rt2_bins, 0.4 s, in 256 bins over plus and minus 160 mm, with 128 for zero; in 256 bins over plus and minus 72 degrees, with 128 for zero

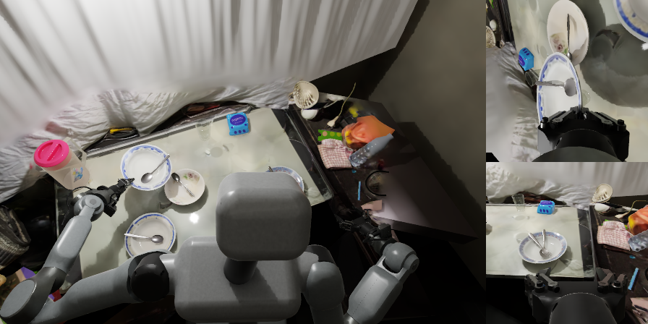R 298 -455 227, 76 29 -58, 37 -93 2, 89. L 471 461 196, 72 -27 -63, -39 60 -70, 6. Camera -142 9 1372, 51 -3 -86, -2 -100 3

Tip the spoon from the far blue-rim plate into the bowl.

0 128 128 128 128 128 128 0 125 117 117 155 121 127 255
